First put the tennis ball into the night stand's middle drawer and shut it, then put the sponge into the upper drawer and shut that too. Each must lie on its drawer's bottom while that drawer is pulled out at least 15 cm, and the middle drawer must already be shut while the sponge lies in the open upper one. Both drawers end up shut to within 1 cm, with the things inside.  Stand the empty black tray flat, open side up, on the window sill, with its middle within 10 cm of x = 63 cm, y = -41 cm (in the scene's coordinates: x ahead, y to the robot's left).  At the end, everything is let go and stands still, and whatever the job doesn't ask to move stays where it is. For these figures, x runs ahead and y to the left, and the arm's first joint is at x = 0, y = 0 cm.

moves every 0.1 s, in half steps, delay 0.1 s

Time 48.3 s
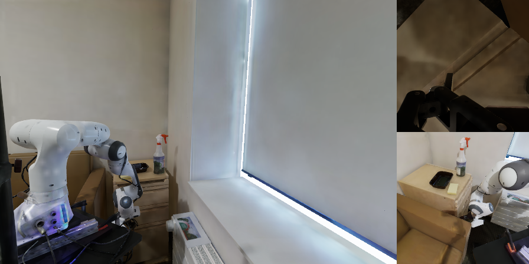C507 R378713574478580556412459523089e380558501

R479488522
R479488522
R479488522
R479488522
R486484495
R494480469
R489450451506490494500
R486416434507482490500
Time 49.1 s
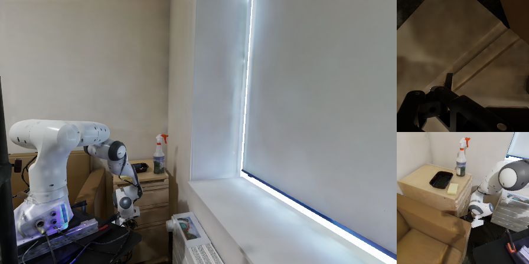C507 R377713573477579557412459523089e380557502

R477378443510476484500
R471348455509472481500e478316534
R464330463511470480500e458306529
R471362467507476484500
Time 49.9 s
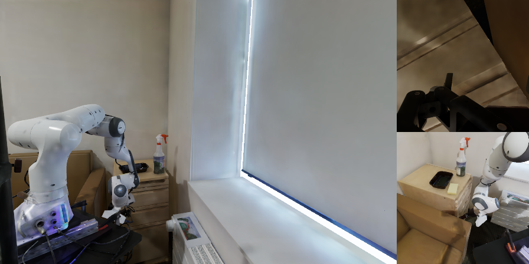C507 R369688568474577558405467501089e376529507

R471444533504492490500e429454504
R478466537503496491500
R484478540501500493500
R506484528500502494500
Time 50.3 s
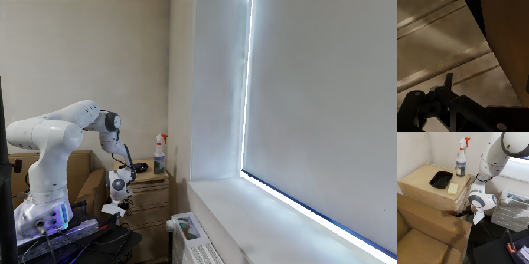C507 R365682574473576559405470495089e370524507

R524490518498504493500
R536496506498506493500
R537498502497504492500
R540496499497506492500
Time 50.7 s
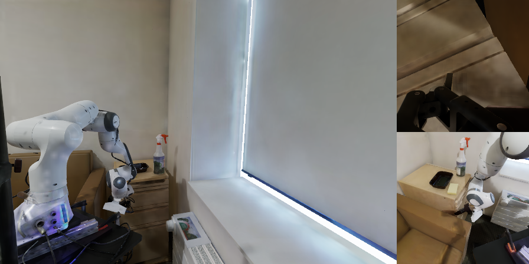C507 R366680578474576560404471496089e368524508

R544492503498506493500
R552490506497508492500
R560488507498510490500
R565488507498510490500
R571486510498512490500
R577486510500512489500
R582484512500514489500
R588484512500514489500
R588484512500514489500
R587484514500514489500
R587484514500514489500
R587484514500514489500
R588484512500514489500
R588484512500514489500
R587484514500514489500
R588484512500514489500
R588484512500514489500
R592480499500514489500
R596478486500514489500
R601478472500514489500
R607478461500514489500
R615478444500514489500
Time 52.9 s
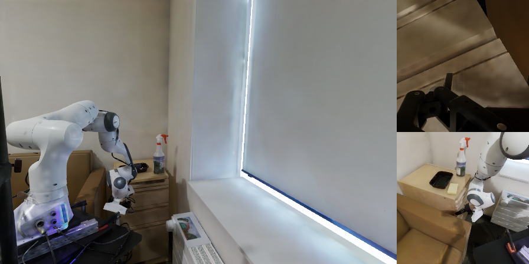C507 R367681577475576560404471496090e369524508

R619476431501514487500
R625476421501512487500e518454492
R630476413501512484500e515454493
R623476432501512484500
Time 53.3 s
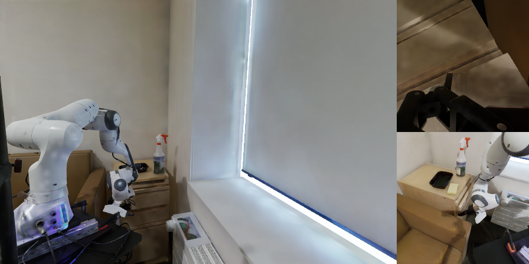C507 R370681570474576560405470497090e370522507

R623474432500512483500
R624474431501512484500
R627474425502512483500
R631472418502512483500e511466494
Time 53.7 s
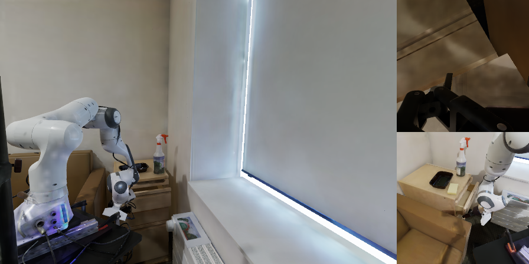C507 R373681561474576559405469497090e371519507

R624472436502512483500e506470494
R624472436502512483500
R624472436502512483500
R618472452502512483500
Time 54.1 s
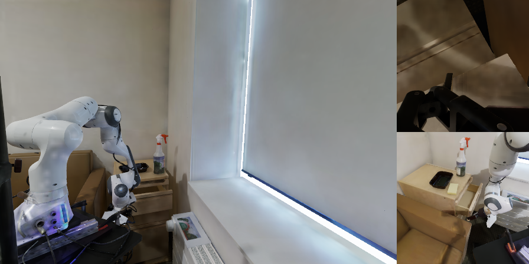C507 R377681551473576559405469497090e371518507

R619472451502512483500e501476496
R619472453502512483500e500478497
R619470453504510482500
R615470466502512483500
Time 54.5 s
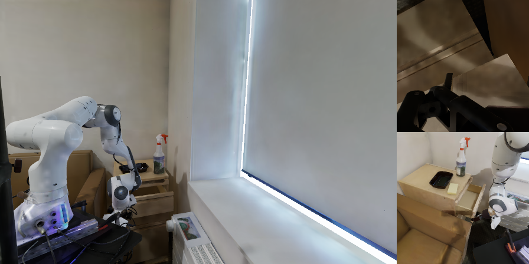C507 R381681543473576559405469497090e371517507

R613470472502512483500
R610470478504512482500
R610470480504510482500e494484497
R610470480504510482500e493486499
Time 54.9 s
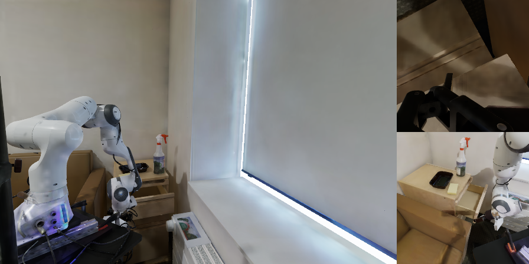C507 R382681540474576559405469498090e371517507

R608470482504510482500
R607470483505512483500
R606470488505514486500
R603470493505514486500
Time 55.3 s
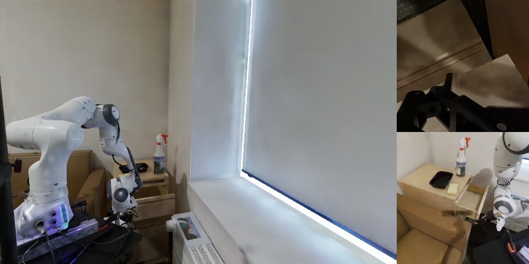C507 R383681536474577558405470497090e369518507

R600470499505512486500e500486497
R599470503505512486500e500486497
R599470506505512486500
R599470506504514484500
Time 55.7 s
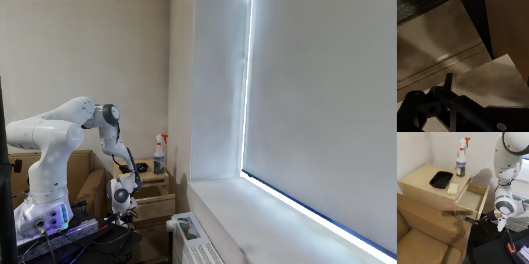C507 R384681535474577558405470497090e369518507

R599470506504514484500
R599470506505514486500
R599470506505514486500
R598470505505514486500
R576476498504512487500
R554480490503508489500
R528486482503504491500
R501492473501500493500
R499486455494504494500e459486500
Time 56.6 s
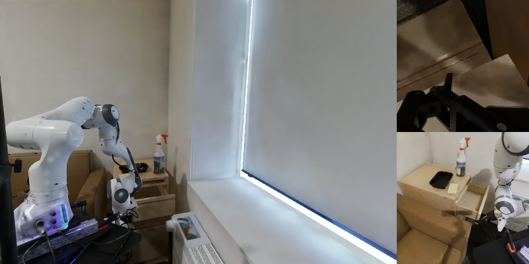C507 R384681535474577558405470496089e368518507

R494478442487506493500e453470497
R503452439480508495500
R516428440473510496500
R527382460468508502500
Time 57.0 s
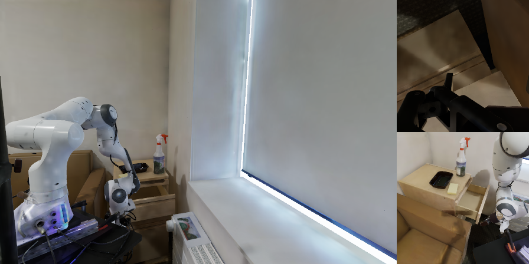C507 R383682528474581553405470500089e366517507

R533340479465506508500
R528356494478506506500
R523342502479508508500
R513340495473510511500
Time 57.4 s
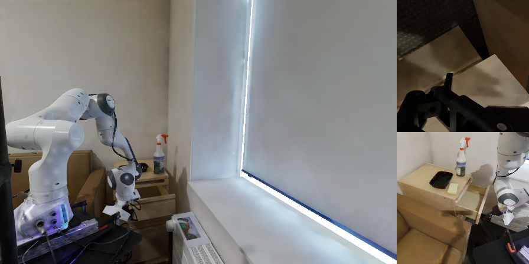C507 R388666527471588539406466506089e365501502

R500338511466516515500
R491334538466524515500
R473342563468532513500
R461354573469536512500
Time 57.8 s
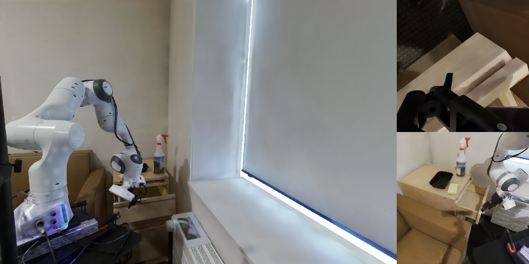C507 R390650533467591526409462518089e365487495

R451368578471536511500
R448380580473536508500
R451388583476536508500
R452394585478538506500
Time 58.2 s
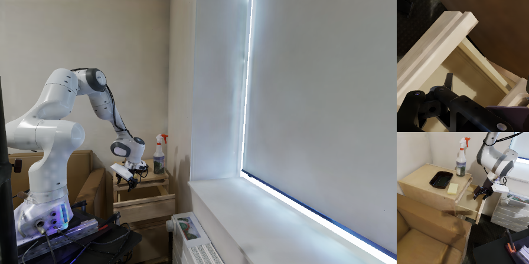C507 R384631549466592518416461538089e361477488

R455410576482534505500
R458426567483530503500e477480478
R460438559484526502500e478488485
R468456533487518505500
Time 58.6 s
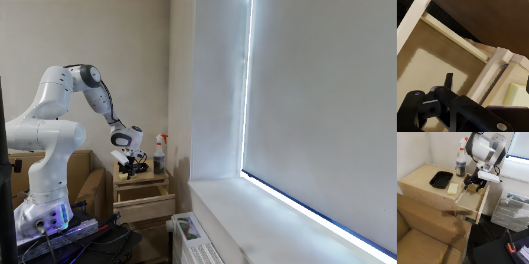C507 R380619565470594516423466554089e357474485

R468466536487518499500
R470472543484520493500
R467476557483522489500
R468486542486516492500
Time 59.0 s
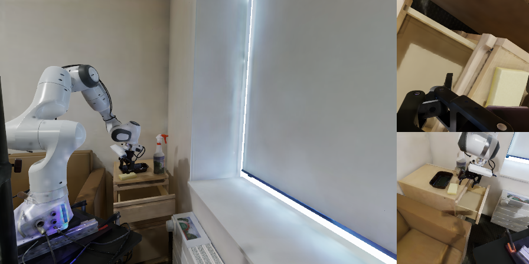C507 R376613574475596514428472563089e354475485

R470498546486516486494
R474508550483516481494
R477510553481516479495
R476516557481516479500
